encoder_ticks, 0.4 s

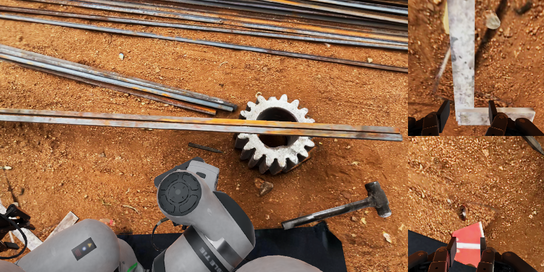R joints 29 -13 31 -171 8 156 16, 175 12 77, 3 -8 -100, 57 -82 8, 35. L joints 46 -4 35 -169 12 148 6, 35 475 47, -10 -26 -96, 89 -45 2, 57. Camera 112 -5 860, 33 5 -94, 16 -99 0
2380,1898,2405,99,2143,3824,2233,35,2574,2000,2450,128,2184,3736,2119,57

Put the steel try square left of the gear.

2380,1898,2405,99,2143,3824,2235,0,2557,2080,2445,147,2128,3793,2163,57
